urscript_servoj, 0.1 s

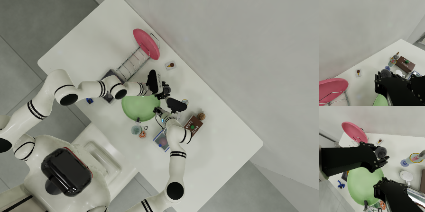R joints 68 86 27 51 116 -50 -177, 431 -66 122, 10 42 -90, 36 -86 -36, 4. L joints -104 -94 26 -58 -7 -4 35, 519 -30 171, 48 -39 -78, -62 -79 2, 41. Camera 368 -105 1354, 6 4 -100, 68 -73 1
servoj([1.1931, 1.4955, 0.4686, 0.8886, 2.0180, -0.8743, -3.0958]) # right
rq_move(241) # right
servoj([-1.8068, -1.6443, 0.4488, -1.0138, -0.1181, -0.0753, 0.6189]) # left
rq_move(99) # left

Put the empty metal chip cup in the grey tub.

rq_move(255) # right
servoj([-1.8341, -1.6163, 0.4545, -1.0411, -0.1219, -0.0824, 0.6066]) # left
rq_move(151) # left
